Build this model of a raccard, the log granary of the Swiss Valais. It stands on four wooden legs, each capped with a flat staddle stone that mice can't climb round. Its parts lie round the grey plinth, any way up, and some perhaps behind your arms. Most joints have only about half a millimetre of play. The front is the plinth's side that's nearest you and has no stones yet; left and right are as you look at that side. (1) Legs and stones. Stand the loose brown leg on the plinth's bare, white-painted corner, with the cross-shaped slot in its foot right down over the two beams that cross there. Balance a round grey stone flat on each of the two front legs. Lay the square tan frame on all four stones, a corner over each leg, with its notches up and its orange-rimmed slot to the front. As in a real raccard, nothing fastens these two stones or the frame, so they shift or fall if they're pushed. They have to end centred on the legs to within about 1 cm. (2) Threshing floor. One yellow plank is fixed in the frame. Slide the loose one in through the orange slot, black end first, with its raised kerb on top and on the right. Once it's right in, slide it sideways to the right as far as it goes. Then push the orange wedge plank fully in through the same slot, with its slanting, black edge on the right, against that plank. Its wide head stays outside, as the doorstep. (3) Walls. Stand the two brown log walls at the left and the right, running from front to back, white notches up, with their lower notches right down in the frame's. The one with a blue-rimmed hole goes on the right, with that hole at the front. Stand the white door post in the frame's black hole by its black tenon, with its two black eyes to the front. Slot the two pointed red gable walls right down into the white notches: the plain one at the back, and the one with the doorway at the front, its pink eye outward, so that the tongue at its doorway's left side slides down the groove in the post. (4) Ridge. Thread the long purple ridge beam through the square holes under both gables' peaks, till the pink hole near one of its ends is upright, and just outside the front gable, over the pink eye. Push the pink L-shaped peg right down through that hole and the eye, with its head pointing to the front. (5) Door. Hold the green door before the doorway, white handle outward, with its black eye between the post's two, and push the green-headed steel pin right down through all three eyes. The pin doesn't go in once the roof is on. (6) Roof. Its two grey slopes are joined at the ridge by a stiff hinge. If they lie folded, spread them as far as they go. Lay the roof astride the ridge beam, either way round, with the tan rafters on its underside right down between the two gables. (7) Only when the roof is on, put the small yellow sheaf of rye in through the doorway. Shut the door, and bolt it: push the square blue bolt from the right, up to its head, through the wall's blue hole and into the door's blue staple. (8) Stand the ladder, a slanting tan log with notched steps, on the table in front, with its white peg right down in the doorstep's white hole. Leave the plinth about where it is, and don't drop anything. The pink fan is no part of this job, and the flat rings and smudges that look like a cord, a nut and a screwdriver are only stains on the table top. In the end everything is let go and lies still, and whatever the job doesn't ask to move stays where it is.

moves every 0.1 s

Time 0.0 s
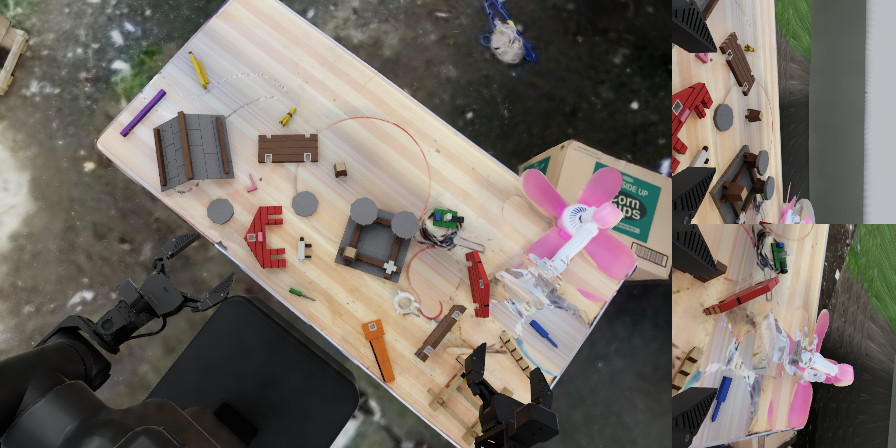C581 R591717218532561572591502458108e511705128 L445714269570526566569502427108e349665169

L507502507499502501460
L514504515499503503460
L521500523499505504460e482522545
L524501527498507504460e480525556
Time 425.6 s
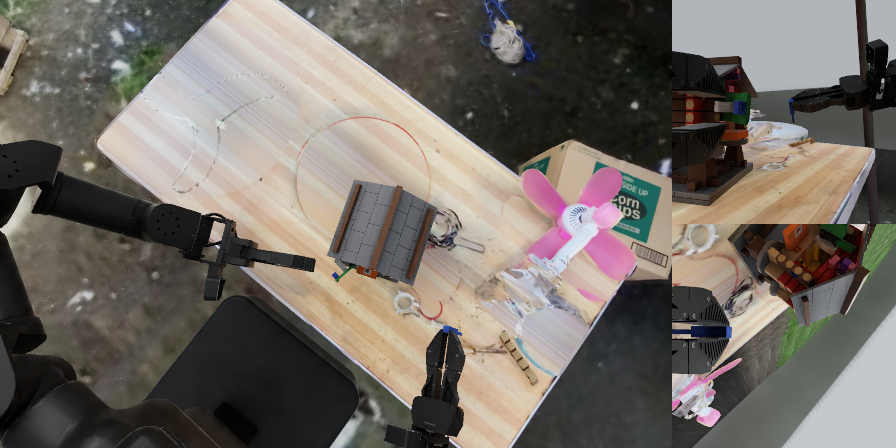C581 R559710226523519595579439493013e538661087 L491716259598499483501600500029e370650281

R497490507508500516490
R497494505505500509490
R500497502
hold
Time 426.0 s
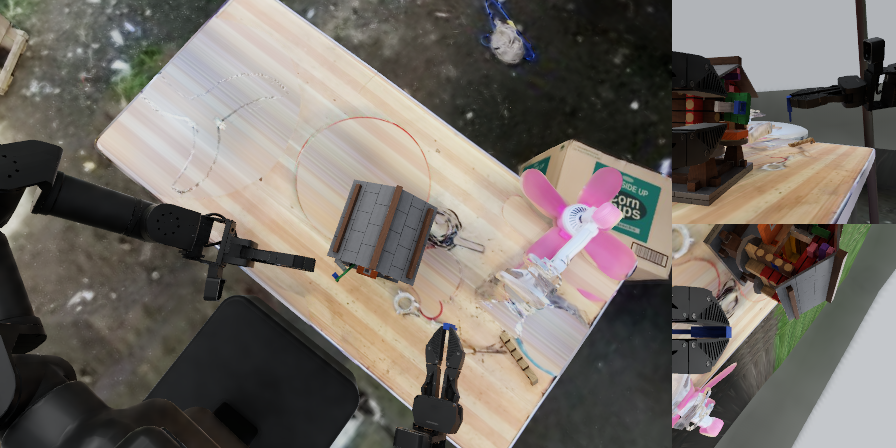C581 R559709228521516596585449490013e536664087 L491716259598499483501600500029e370650281

hold
R498495503503500507490
R496491506507500514490
R495490507508500517490
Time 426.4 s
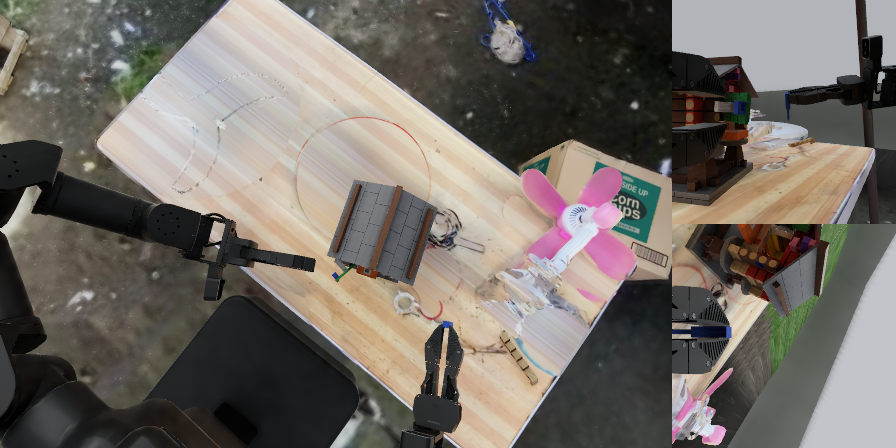C581 R557707229519514597590459488013e535665087 L491716259598499483501600500029e370650281

R496492507507500518490
R496491508506500518490
R496492508506500517490
R494491509506500517490
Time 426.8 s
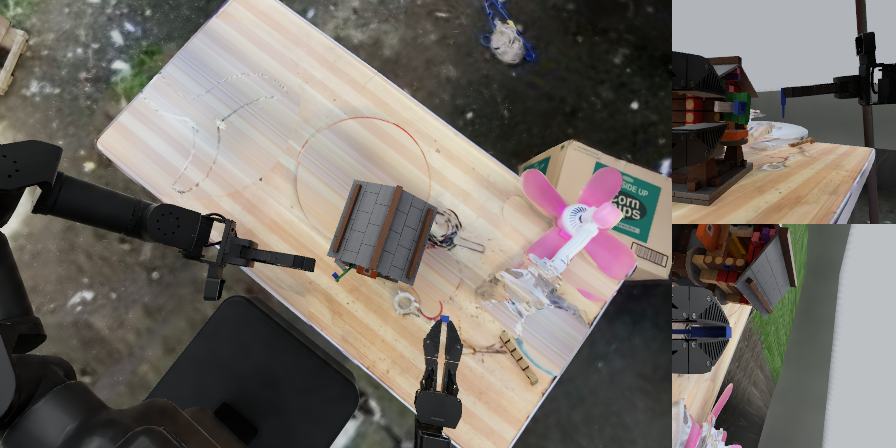C581 R556704232516510598598486485013e532670088 L491716259598499483501600500029e370650281

R495492509506501518490
R495492509505501518490
R495493509505501518490
R495493510505500518490
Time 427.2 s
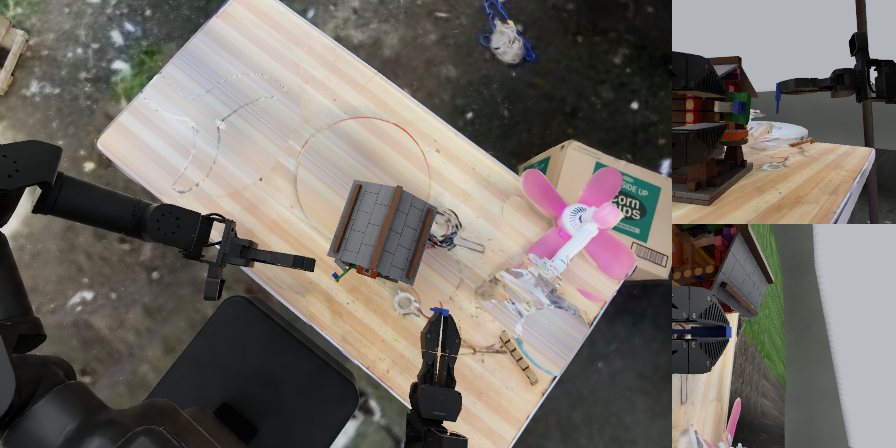C581 R554701236516506599597517483013e530674090 L491716259598499483501600500029e370650281

R495496510505500518490
R497498511505501518490
R498501511504501518490
R500503510504501518490
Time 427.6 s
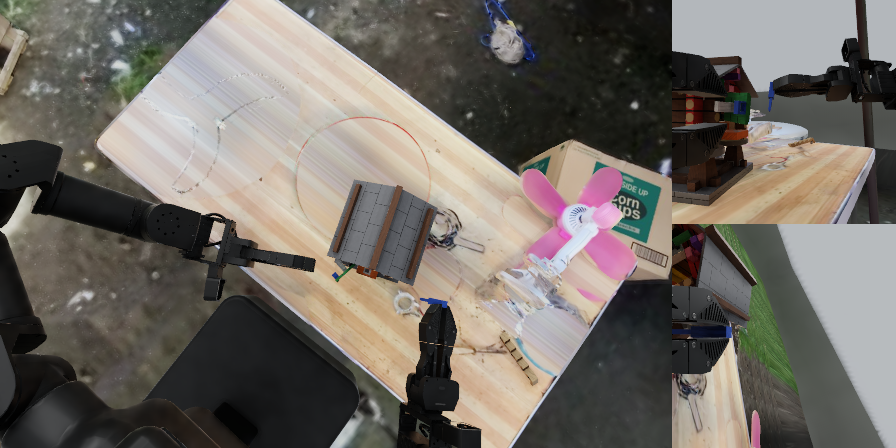C581 R553701240515505599588544484013e527679093 L491716259598499483501600500029e370650281

R502505508505501518490
R502507506504501518490
R503508505504501518490
R503508505504501518490
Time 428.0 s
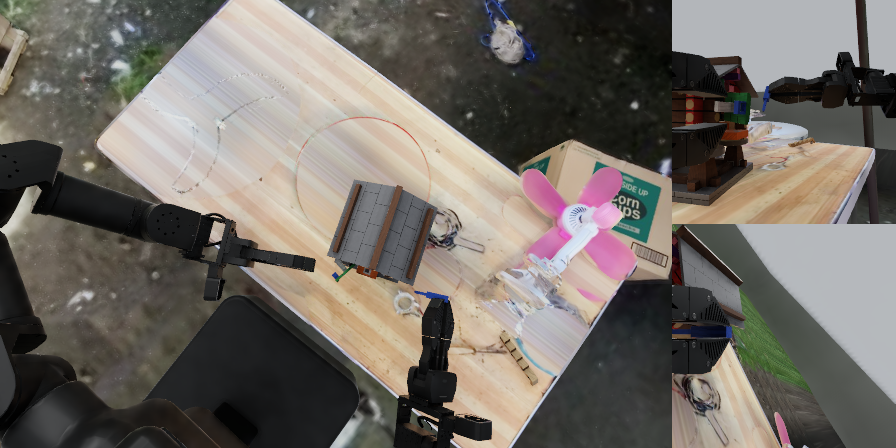C581 R554704242516503599573567486013e524684095 L491716259598499483501600500029e370650281

R503510505504502518490
R503509504504502518490e489512507
R503510504504501519490
R505508504505502518490
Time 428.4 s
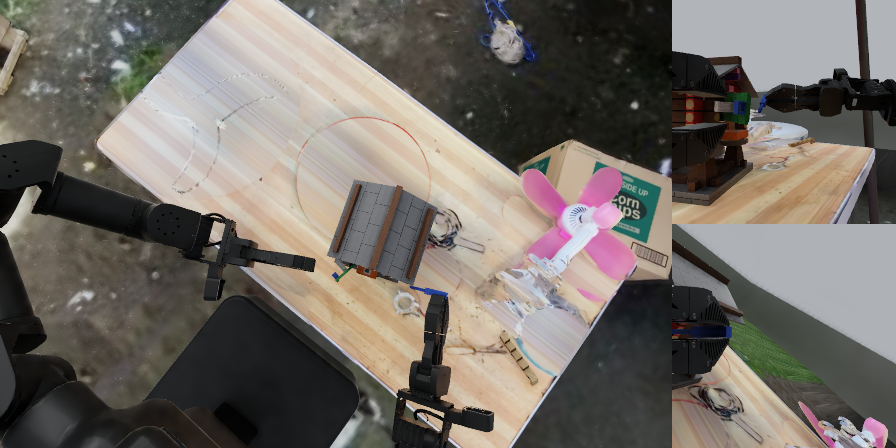C581 R555708244518502598550586489013e520688098 L491716259598499483501600500029e370650281

R505508504505503517490
R504509504504502518490
R503509505504502518490
R504509505505502517490
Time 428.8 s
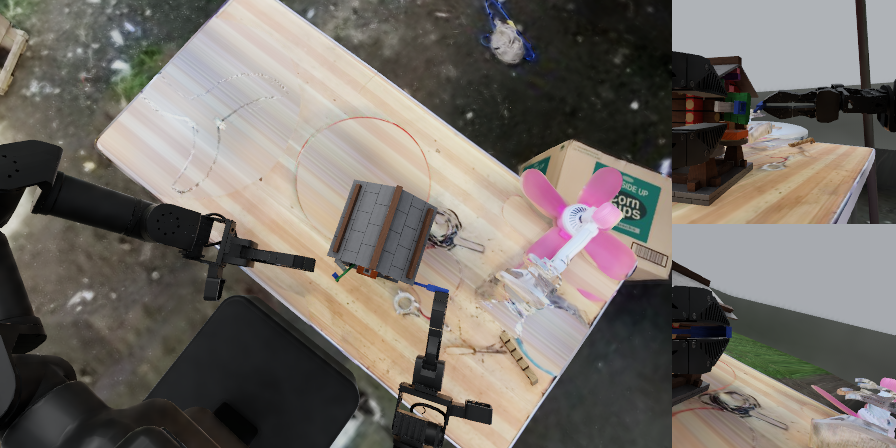C581 R557711245521501598529596493013e517691100 L491716259598499483501600500029e370650281

R503510505505502518490
R499509505505502518490
R494506506505502518490
R492503505503501510490
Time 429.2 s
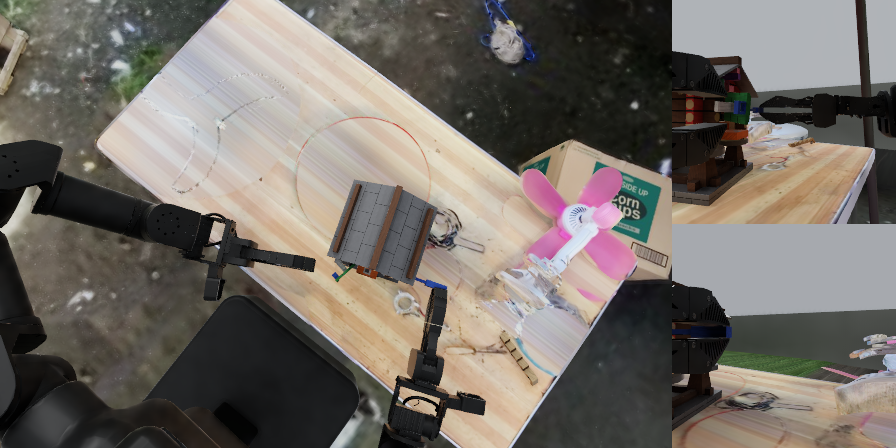C581 R557715247524500597502600500013e513695104 L491716259598499483501600500029e370650281

R492500504
R493499503
R492499503
R492499503
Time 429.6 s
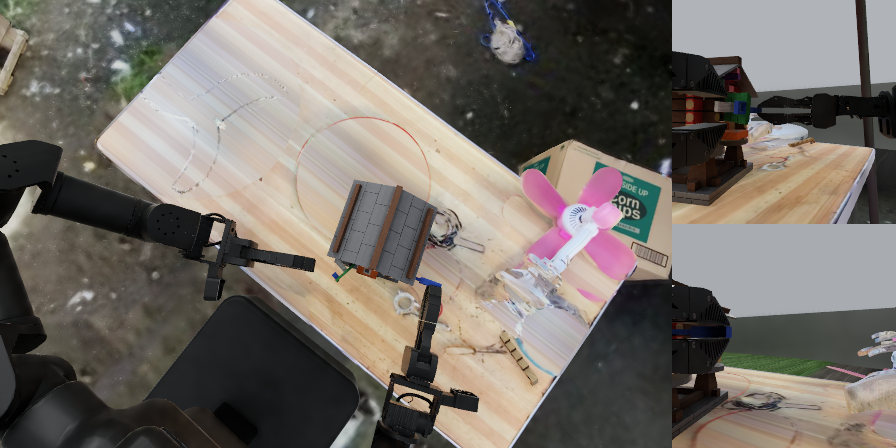C581 R553715249524500597500600500013e511696104 L491716259598499483501600500029e370650281

R492499503
R495499501
R498500500
hold
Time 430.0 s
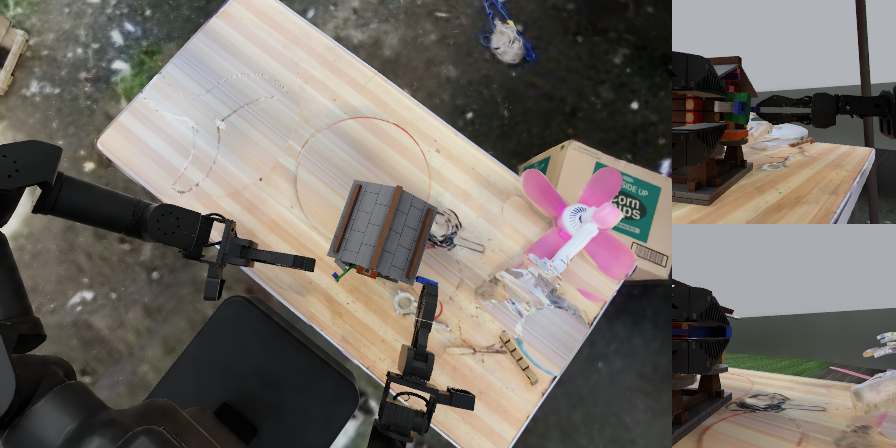C581 R552714249524500597500600501013e510696105 L491716259598499483501600500029e371650281

hold
L509499499
L518499498
L523498496500500500500
L524500496
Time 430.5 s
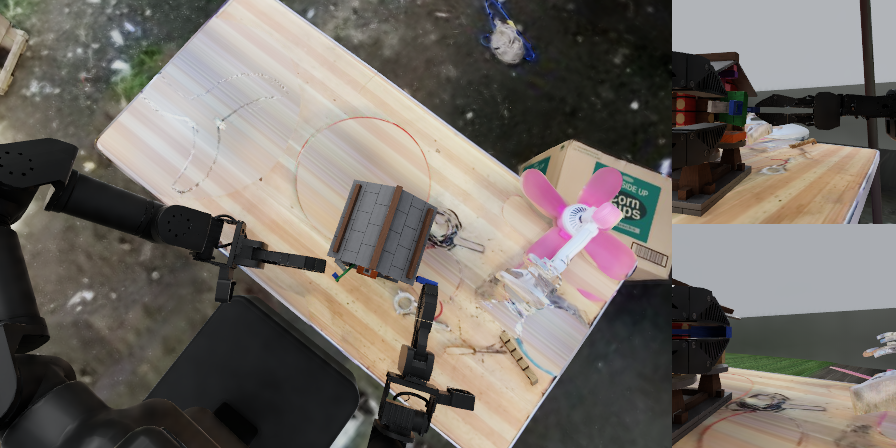C581 R552715249524500597500600500013e510696105 L498715258599500483500600500029e376651283

L522500496
L519500497
L515500496501499500500
L513500493501498500500
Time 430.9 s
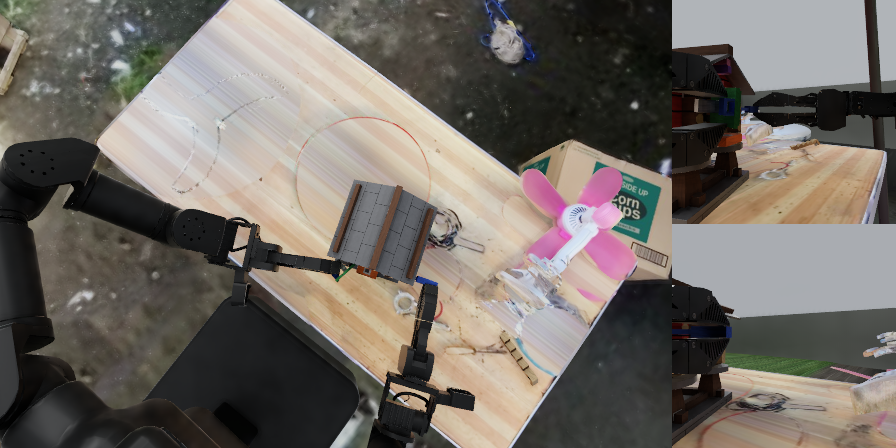C581 R552715249524500597500600500013e510696105 L505716257599500484500600501029e382653285

L512499491500498500500
L512499492499498500500
L512499495
L512499496500498500500
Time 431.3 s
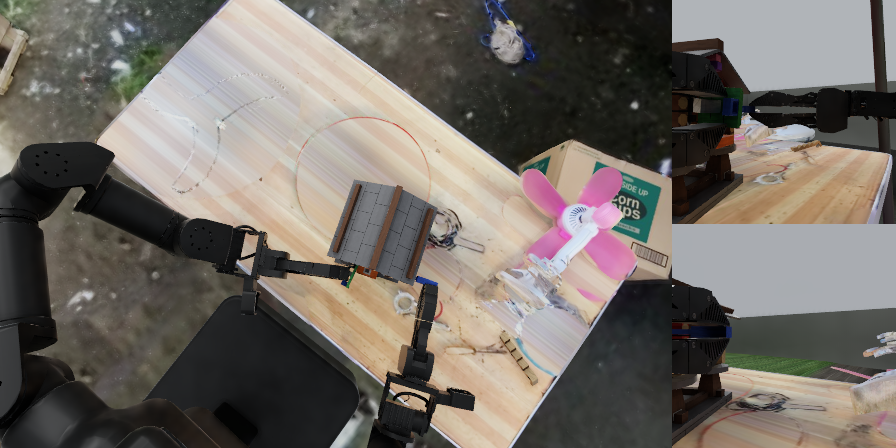C581 R552715249524500597500600500013e510696105 L510716255599500488500600500029e386654285

L513499499
L512499496500498500500
L510500499
L507500497499499500500
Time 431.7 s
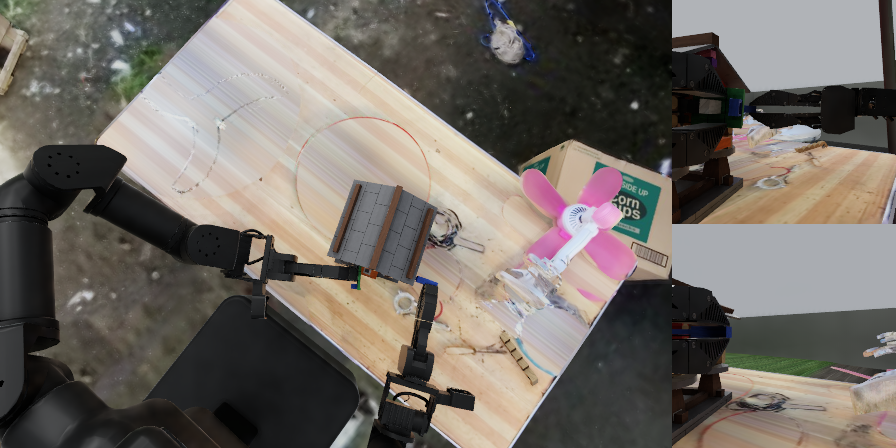C581 R552715249524500597500600500013e510696105 L514716254599500490500600501029e389656286

L506499500500498500500
L506499500500497500500
L506499498
L506499498500499500500
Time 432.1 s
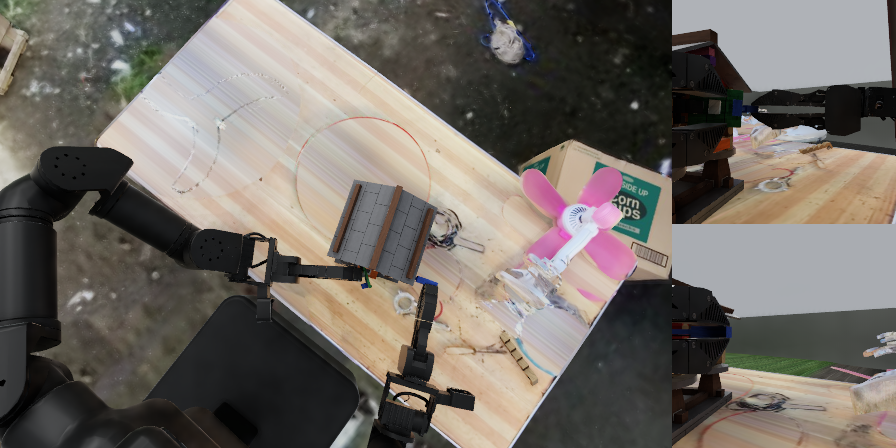C581 R552715249524500597500600500013e510696105 L516715254600500493500600500029e390657286

L506499501500498500493
L506498500500498499493
L506498499500498500493
L506498500499498500500
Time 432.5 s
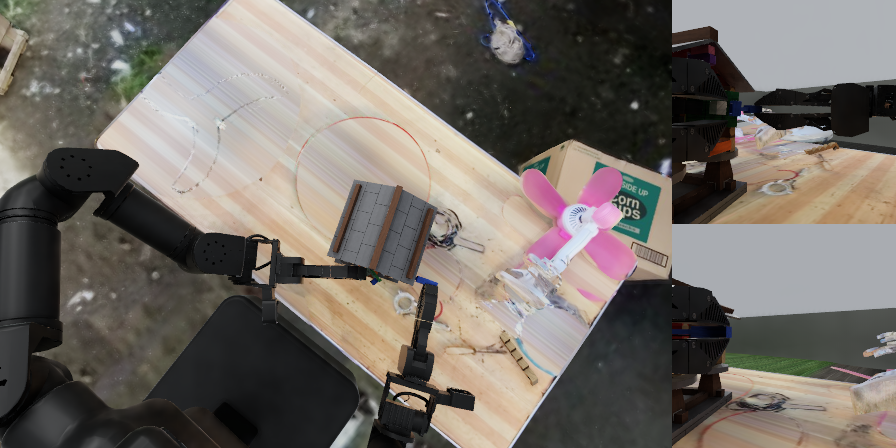C581 R552715249524500597500600500013e510696105 L518715255600500497500600501021e392658285

L506498501499498499500
L505498502500498499500
L505499503500498500500
L505499502500498500500
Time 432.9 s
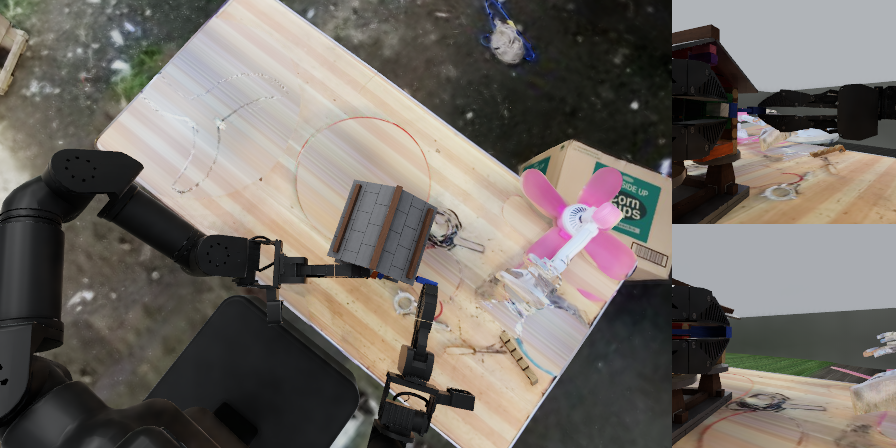C581 R552715249524500597500600500013e510696105 L520715256600500500500600500020e393659285

L505499501500498500500
L504499501
L504499502500498500500
L504499503
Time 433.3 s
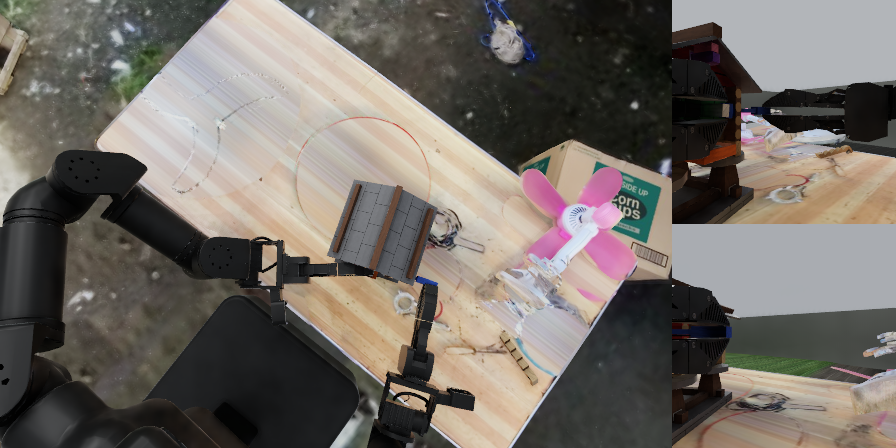C581 R552715249524500597500600500013e510696105 L522715258600500503500600501020e394660285

L503499501500498500500
L503499501500497500500
L502500499
hold
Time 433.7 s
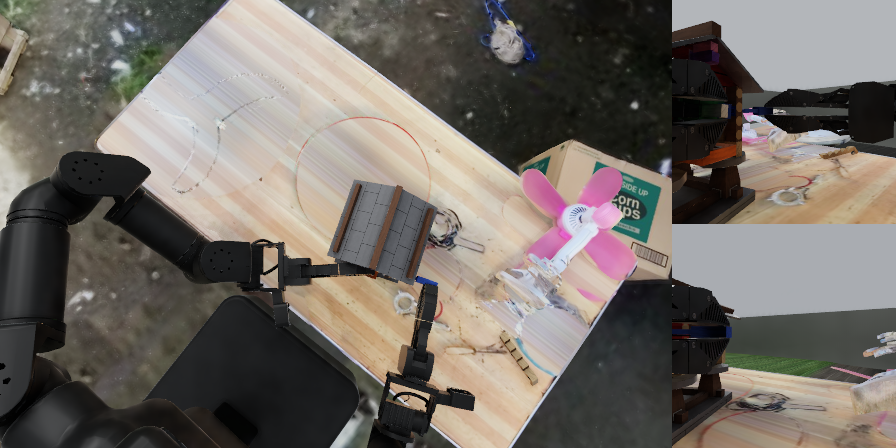C581 R552715249524500597500600500013e510696105 L522715258600500506500600501020e395661285

L501500500500500500480
L501499500500500500480
L501499500500500500487
L501499500500500499487
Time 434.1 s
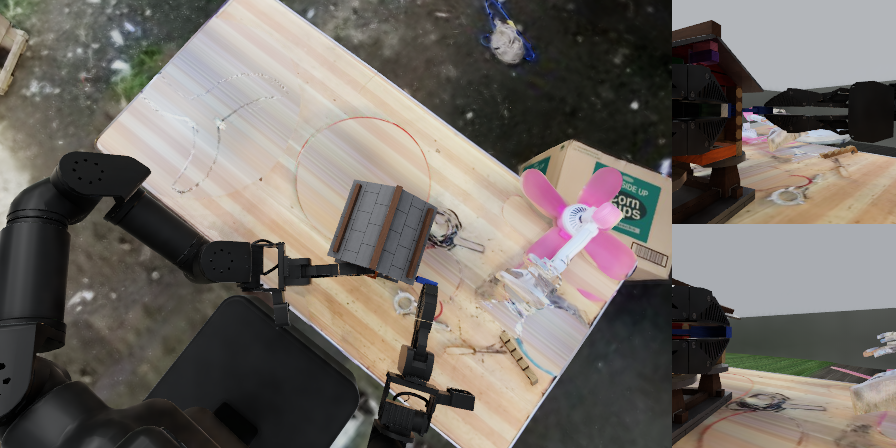C581 R552715249524500597500600500013e510696105 L522715258600500506499600501014e395661285

L501499500500500499487
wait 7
R499501500
R498501500500499501490
R496501500
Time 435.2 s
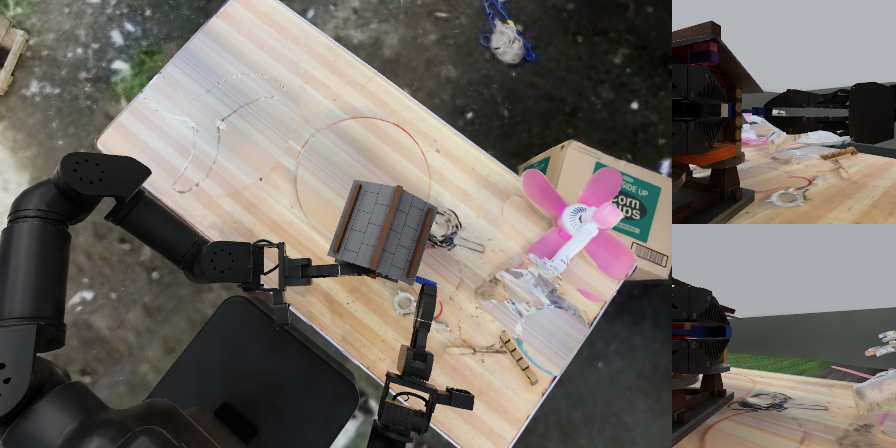C581 R551715249523500597499600501013e510696105 L523715258600500506500600501014e395661285

R495501501
R495500502
R496499502
R497499501
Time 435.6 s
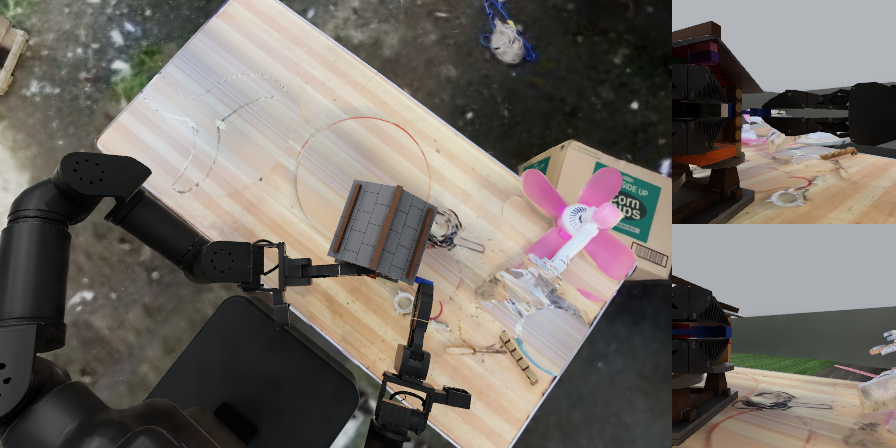C581 R550715250523500597499600500013e510696105 L523715258600500506500600501014e395661285

R497499501
R496500502
R495500502
R493499503
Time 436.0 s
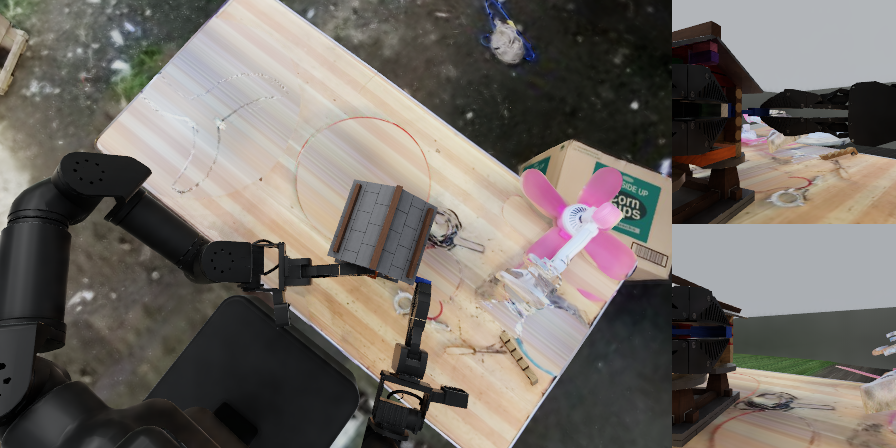C581 R549715250523500597499600501013e509697105 L523715258600500506500600501014e395661285

R492500503
R493500502
R495500502
R494500502
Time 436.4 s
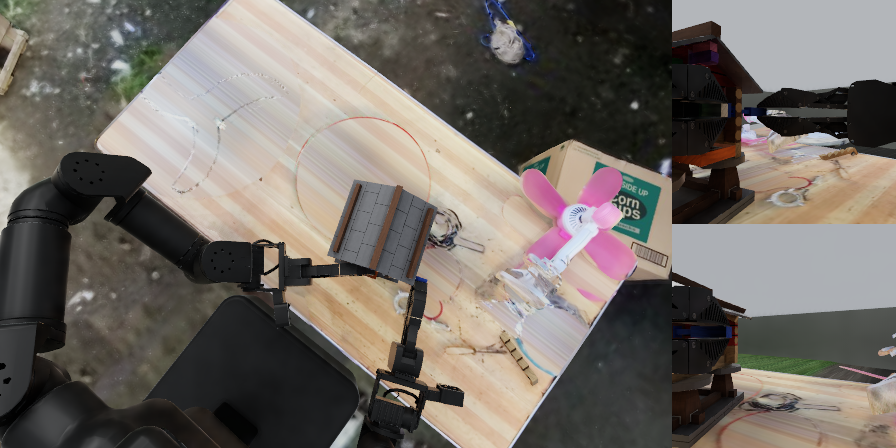C581 R546715251523500597499600500013e507697105 L523715258600500506500600501014e395661285

R494500502
R495501502
R495500502
R495500502
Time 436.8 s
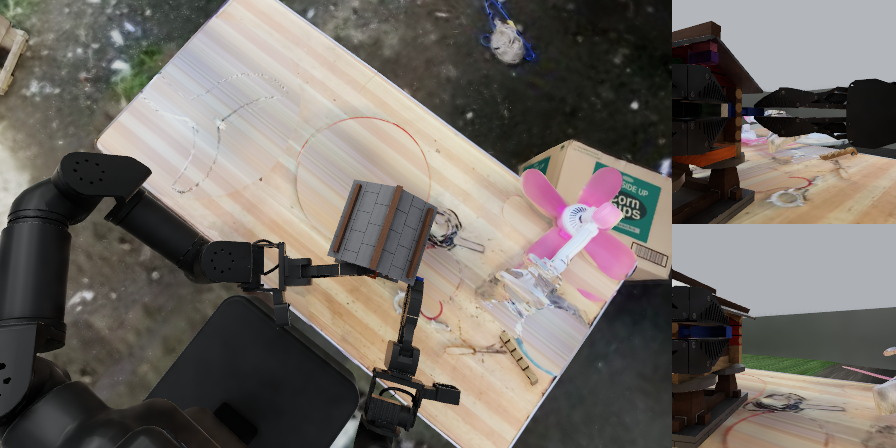C581 R545715251523500597499600501013e507697106 L523715258600500506500600501014e395661285

R495500502
R495500502
R494500502
R493500502
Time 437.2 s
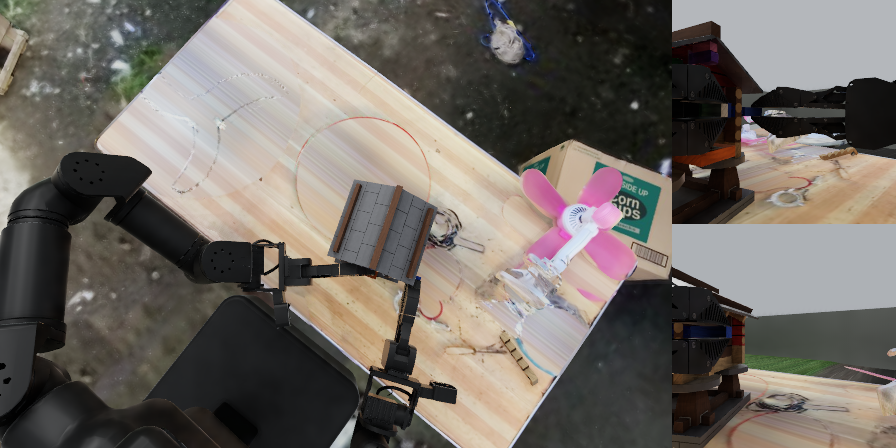C581 R543715252523500597499600500013e506698106 L523715258600500506500600501014e395661285

R493501502
R494501502
R494500502
R494500501
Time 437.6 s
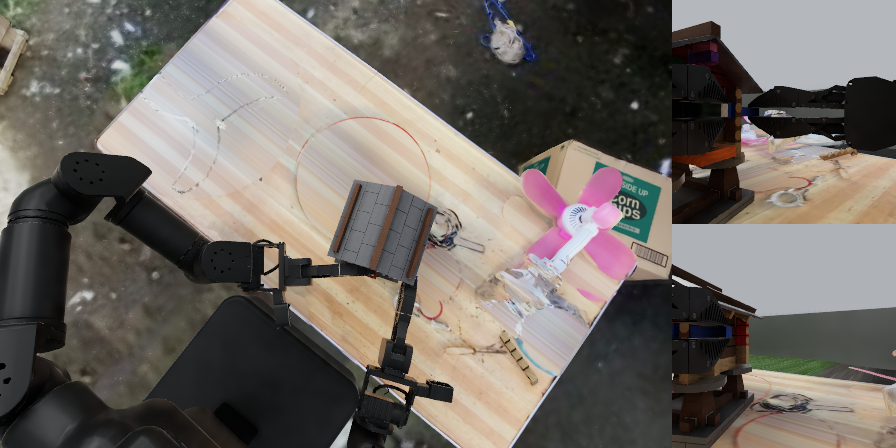C581 R541715253523500597499600501013e505698107 L523715258600500506500600501014e395661285

R496500501
R496501501
R496501501
R497500501
R497500501
R497501501
R497501501
R497500501
R496500501
R497501501
R497501501
R497500501
R497500501
R497501501
R497501501
R497500501
R497500501
R497500501
R497500501
R497500501
R497500501
R497500501500499500514 L500500500500500500514
R497500501500499500509 L500500500500500500512
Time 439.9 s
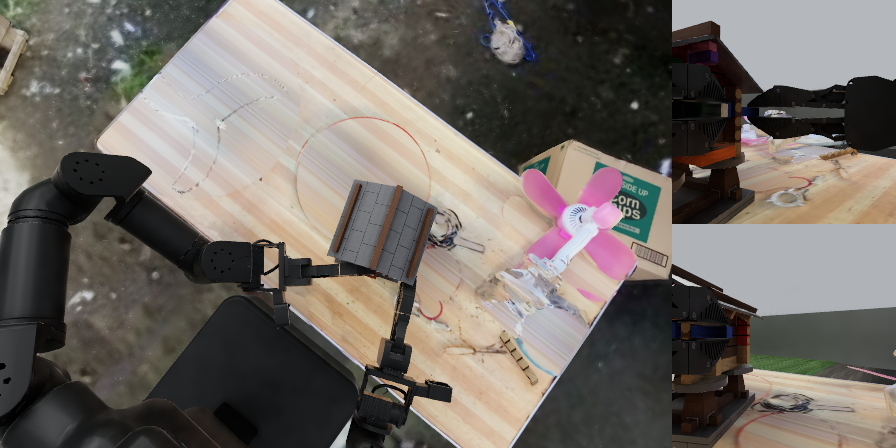C581 R540715253523500597499600500017e504698107 L523715258600500506500600501018e395661285

R497500501500499500506 L500500500500500500509
R503500499
R503500499
R503500499
R503500499
R503500499
R503500499
R503500498 L496500498
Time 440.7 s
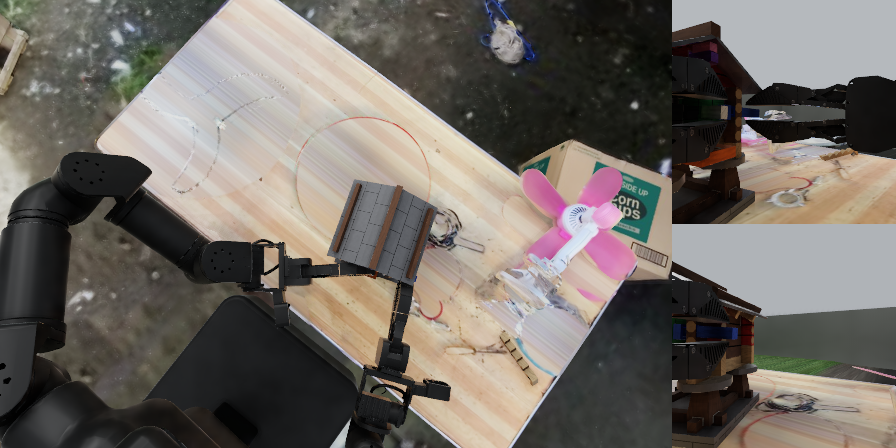C581 R540715253522500598499600500020e504698106 L523715258600499506501600501024e395661285

R502500496 L493500497
R500500493 L487501493
R498499491 L483501491
R498499489 L478502488
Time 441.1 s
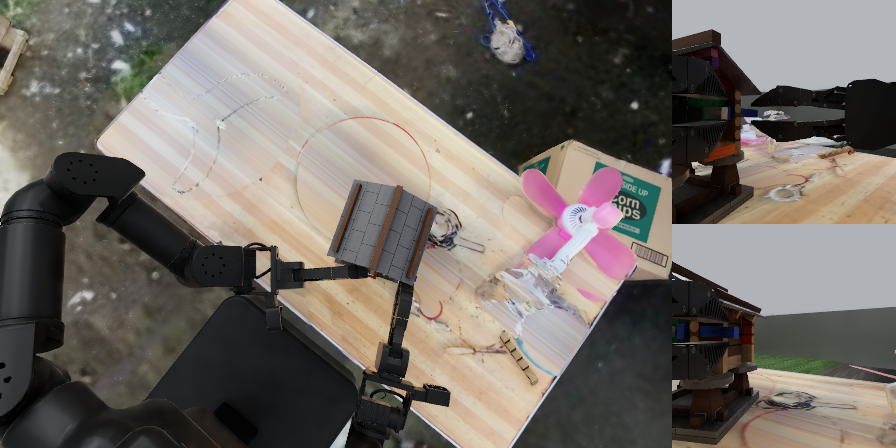C581 R539715250522500597499600500020e504697104 L518714256600499506501600501024e391661284

R497499487 L475501487
R497500483499500496500 L474495488499501502500
R497501481497498491500 L474489491499502504500
R501501486496497489509 L481476500500502506500
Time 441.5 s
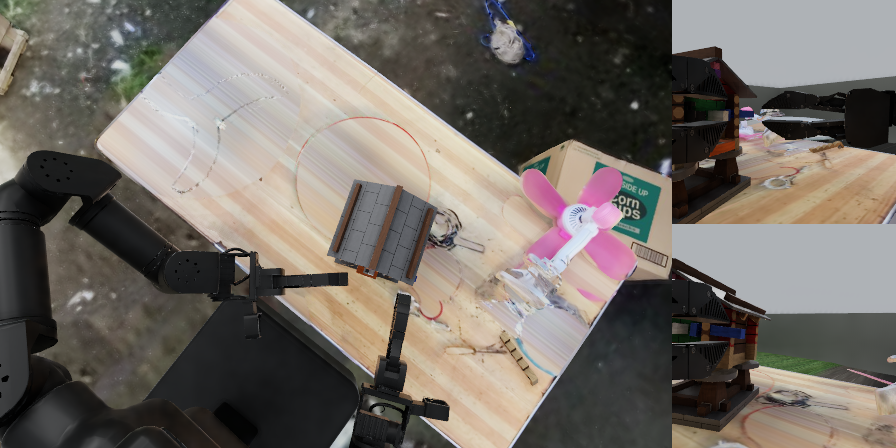C581 R538715244521501598507600498021e505693098 L507712252600505504495600501024e381656283

R504500493496497488509 L486468507500503509500
R505499496497497488507 L490462509500503507500
R505500497497497488500 L489464512501503508500e464470489
R506501496496497487500 L486468513500504510500e461475484
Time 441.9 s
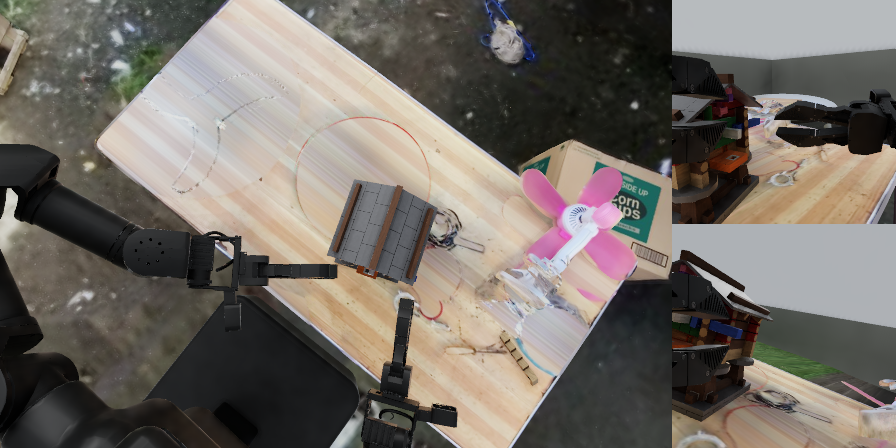C581 R540715242517502599525597494029e510690096 L502701256598521499479598500024e367645280

R505501497496497488500 L486466515501503509500
R505501497497497488500 L482474519502503509500
R505501497497497487500 L478479522501504509500
R506501498496497488500 L479485526501502509500
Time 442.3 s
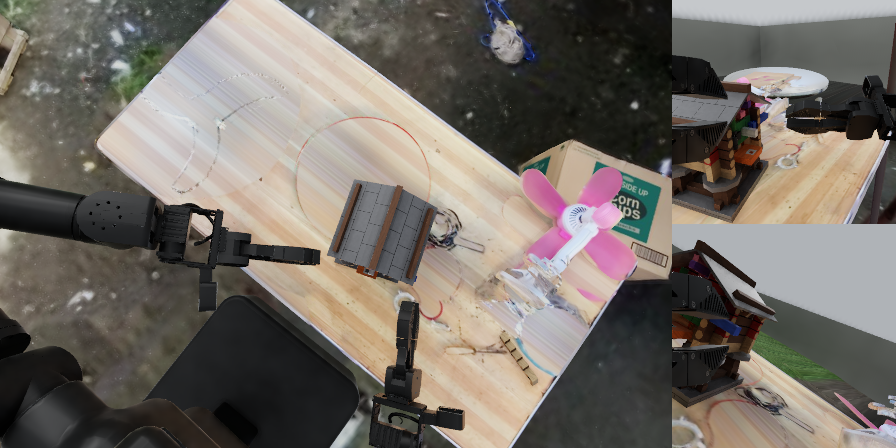C581 R542716240513504599542590491029e514688095 L493693263593536494464593501024e353641271

R507500498497497488500 L479489527502502509500
R507499498497497487500 L476493526502503510500
R507500498497498487500 L476494528501502509500
R507499498497498485500 L476492527501502508500
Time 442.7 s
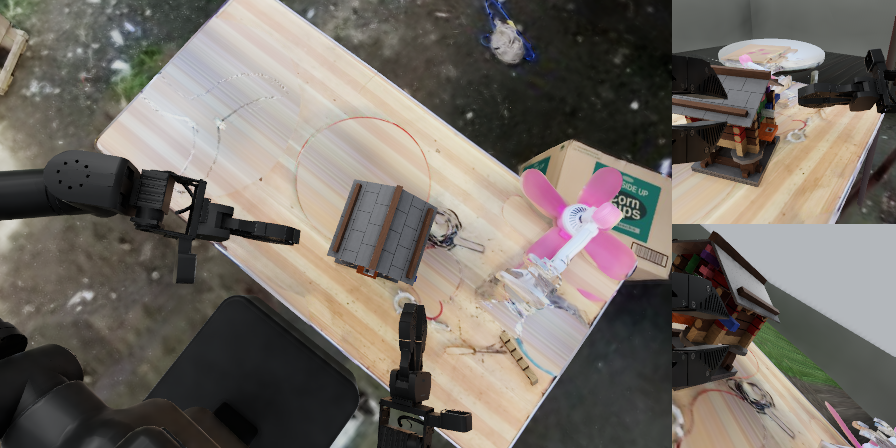C581 R544716239510507599559580489029e518685094 L482692272586550489450586504024e348642267

R508500497496498484500 L475492527501502508500
R507500498498499489500 L484492519501501504500
R506501498498498488500 L489493515501501502500
R507502498496497484500 L487494512501501504500
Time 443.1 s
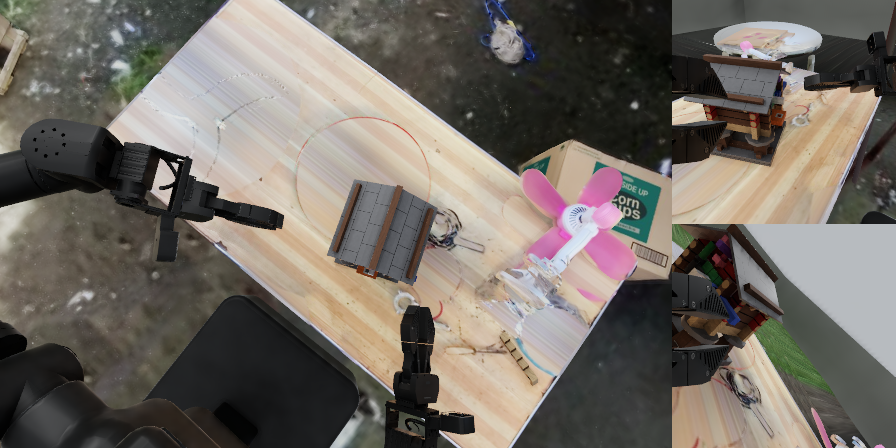C581 R546717238508509599574566488029e522683093 L475689279581557487443582506024e347641266

R509501499496497482500 L492495511
R510500499496497481500 L498497504
R510501498496497481500
R510501499497498481500e504498501
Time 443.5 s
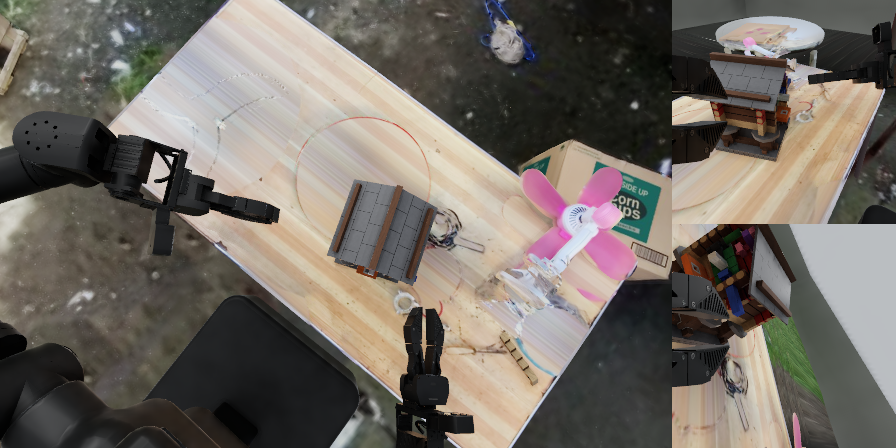C581 R549718237506513599590542488029e526681093 L474689280580558488442581506024e347641265

R510502499497498481500e503499501
R510501499497498482500
R511501499496498481500
R510502499496497481500
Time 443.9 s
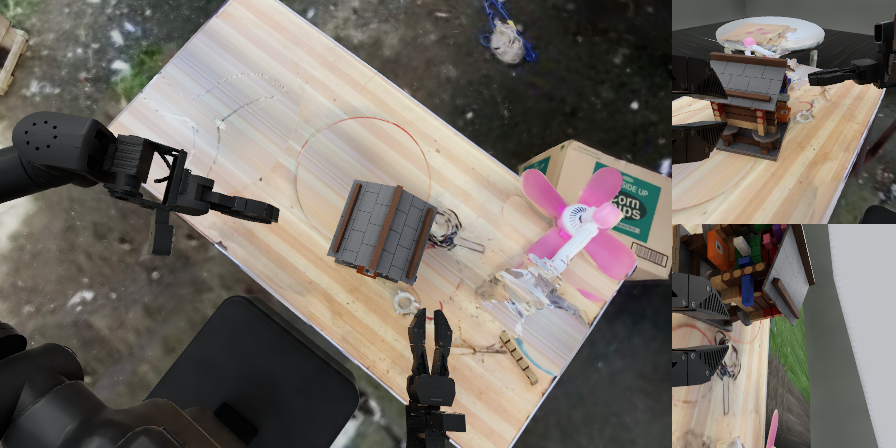C581 R553720237507517598598515490029e528680094 L474689281581558488442581506024e347641265

R509501500497497483500
R509501500498498484500
R507501500498499488500
R506502500498498489500
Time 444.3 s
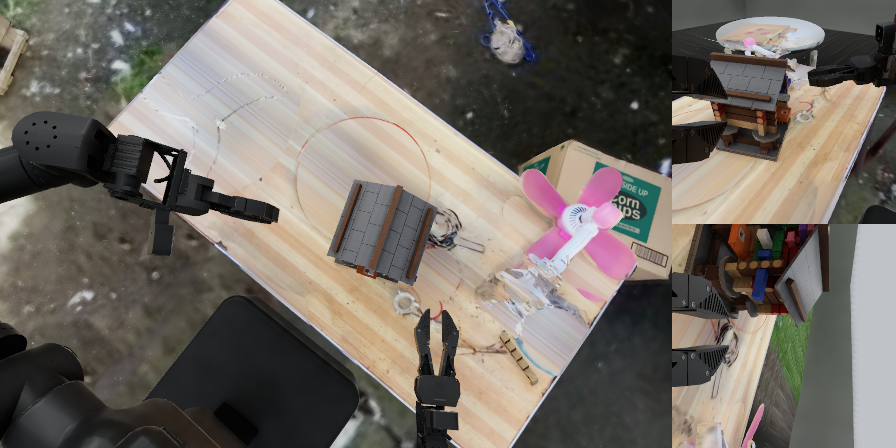C581 R556721236508519598600494493029e531678094 L474689281581558488442581506024e347641265

R506502500497498487500
R506502500497498488500
R503501501499499494500
R501500501e497503500
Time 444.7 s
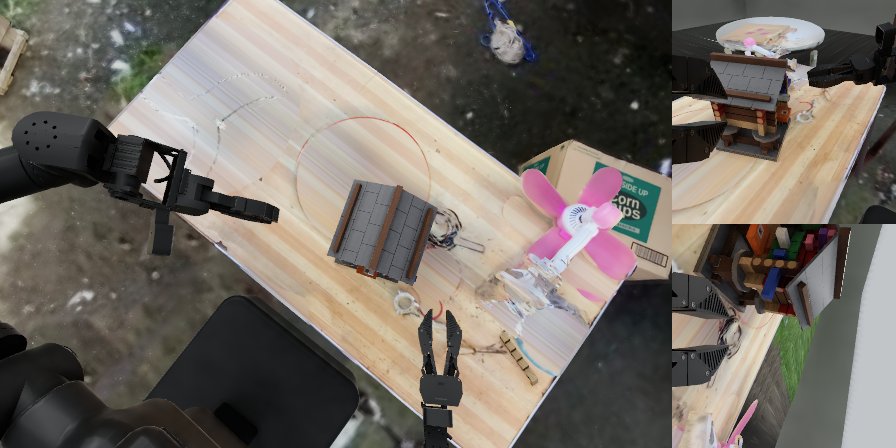C581 R558722236508520598598481496029e533677095 L474689281581558488442581506024e347641265

hold
hold
R504500500498498492500
R508502499496497484500
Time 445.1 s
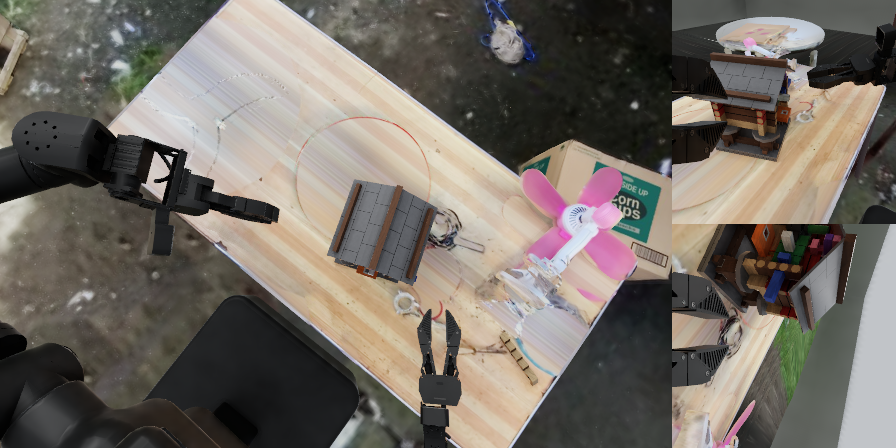C581 R558722236508521597596474498029e533677095 L474689281581558488442581506024e347641265

R512503499495497481500
R512504500495497482500
R512504500494497482500
R511505500494497482500
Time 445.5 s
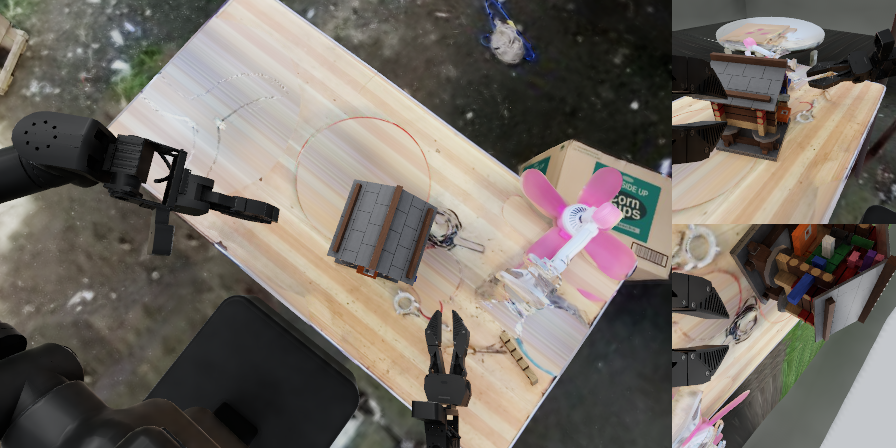C581 R563724236510527596586449505029e537674096 L474689281581558488442581506024e347641265

R510503501493496483500
R511505500492496483500
R512503501492496483500
R512505501491496484500
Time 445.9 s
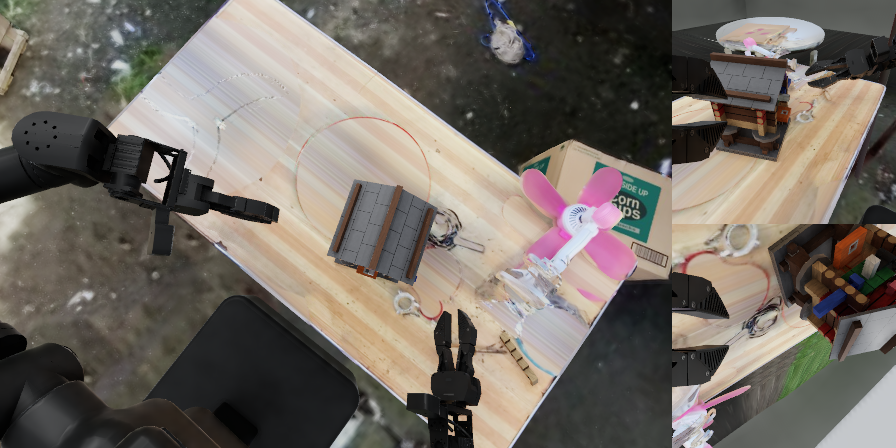C581 R567726235513534593572432515029e542670097 L474689281581558488442581506024e347641265

R512504501489496485500
R513504500488497485500
R514503500487497487500e510491505
R514504499486497488500
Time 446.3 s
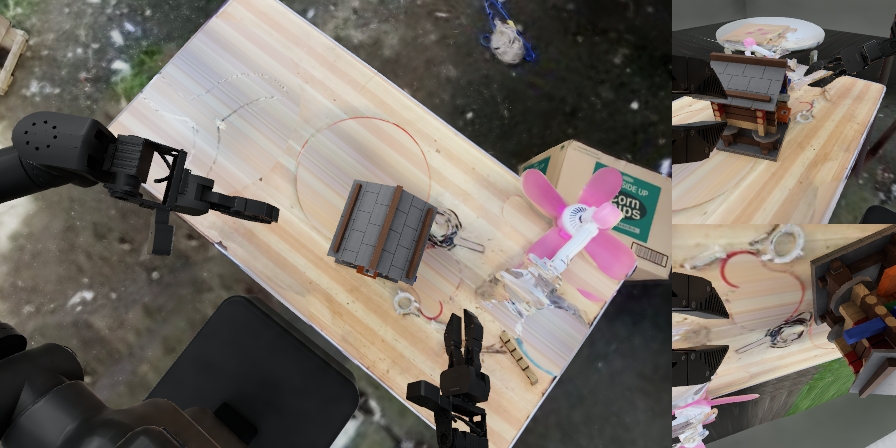C581 R574730234518550585554423534029e547665099 L474689281581558488442581506024e347641265

R517501499486499489500
R516501499484500491500
R516499499483500494500
R517497499483501496500
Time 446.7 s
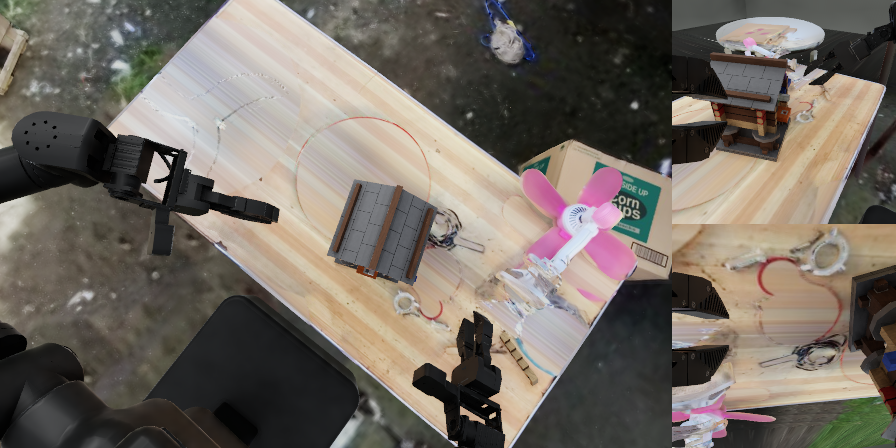C581 R581733231524569569546430554029e552663104 L474689281581558488442581506024e347641265

R519496498484503497500
R517495498484504498500
R516495498484505501500
R516493498485506502500
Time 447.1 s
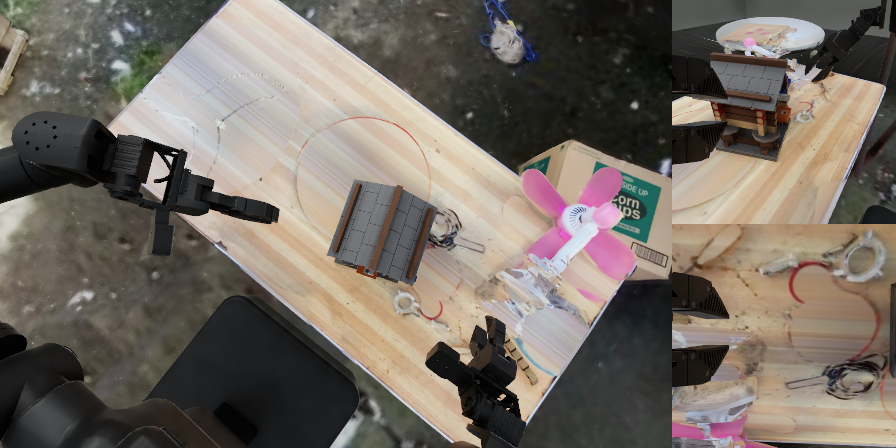C581 R588733228528584546550446568029e555666113 L474689281581558488442581506024e347641265

R517492497485508503500
R516491496486508504500
R516490496487509505500
R516490494487510505500
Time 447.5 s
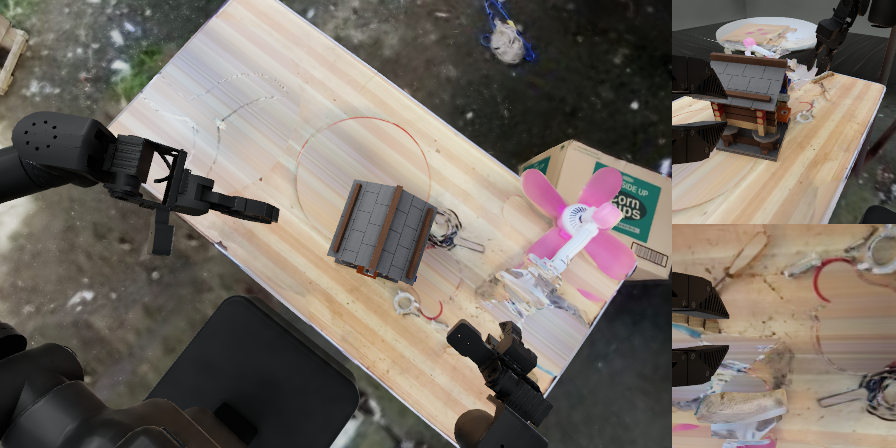C581 R593732224526593525561464571029e558668124 L474689281581558488442581506024e347641265

R514490495488511506500
R515491495488512507500
R516491494489512507500
R516491493490513507500
